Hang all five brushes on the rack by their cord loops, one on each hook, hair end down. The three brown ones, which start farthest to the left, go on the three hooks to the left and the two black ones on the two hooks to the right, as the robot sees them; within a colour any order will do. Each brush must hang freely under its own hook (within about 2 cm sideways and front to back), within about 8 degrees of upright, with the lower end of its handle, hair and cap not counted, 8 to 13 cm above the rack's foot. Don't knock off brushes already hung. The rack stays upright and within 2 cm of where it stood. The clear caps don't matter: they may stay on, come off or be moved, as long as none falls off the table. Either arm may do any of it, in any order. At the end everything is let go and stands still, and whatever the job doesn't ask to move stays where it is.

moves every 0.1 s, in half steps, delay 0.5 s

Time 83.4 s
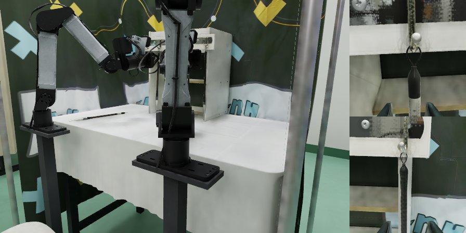C512 R524491489550483585586497449024 L480491537558486580581503442023

L471590524454506541500
L467586518452508539500
L465584514452510539500
L463582510450510537500
L462582506450512537500
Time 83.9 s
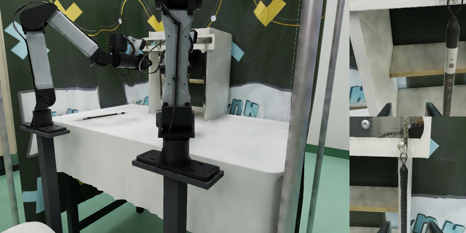C512 R524491489550483585586497449024 L472499539557508582582506443023

L458582502450512537500
L456588499448512537500
L452596495448512539500
L448604491446512541500
L445602487446512541500
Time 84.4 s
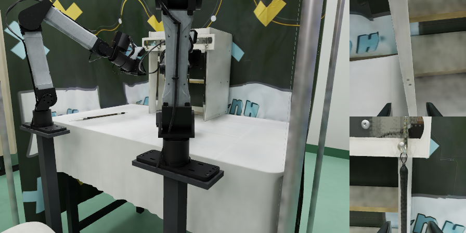C512 R524491489550483585586497449024 L464511546551542575580508441023

L443596487448514541500
L443588485450514539500
L445584481452514535500
L461566478462514526500
L467558478467512522500
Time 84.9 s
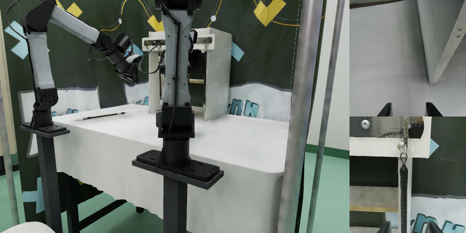C512 R524491489550483585586497449024 L454521551541570559579505439023

L471550480469512520500
L475546487473510518500
L475544487475510517500
L477542483477510515500
L481538485479510513500
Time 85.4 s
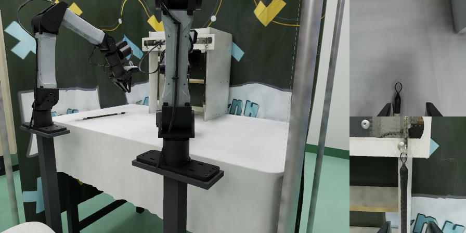C512 R524491489550483585586497449024 L444533552527589538577504436023

L485534487481508511500
L485534487481508511500
L485532487481508511500
L487532487481508511500
L491528487483506509500
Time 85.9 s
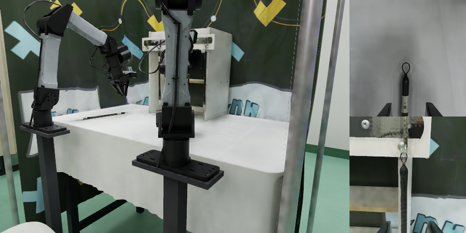C512 R524491489550483585586497449024 L439537551520594527575502434023

L495526486488506505500
L495522484490506503500
L497522486490506503500
L497522486490506503500
L497522486490506503500
